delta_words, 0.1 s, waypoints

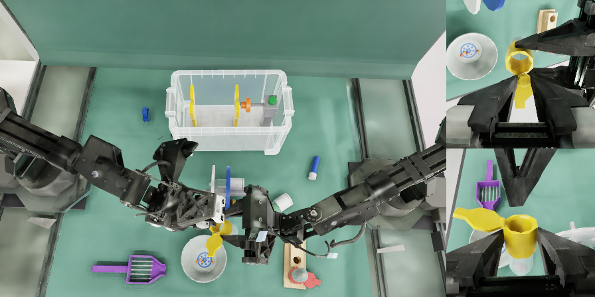R 8 725 133, -83 56 5, 5 0 100, 36. L -22 675 138, 51 86 -4, 86 -51 -4, 13. Camera 924, 1 92 40, 100 -1 0

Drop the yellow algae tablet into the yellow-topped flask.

R away 1 tipaway 0 close 36 L right 7 down 14 tipaway 0 close 13
